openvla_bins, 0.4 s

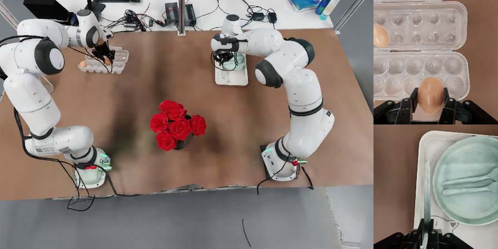R 231 -409 1374, -1 41 91, 100 -3 2, 11. L -505 -406 1315, -1 40 92, 100 7 -2, 43. Camera 1160, 1 -40 -91

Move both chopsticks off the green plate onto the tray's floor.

128 128 127 128 127 128 0 128 128 128 128 128 128 124
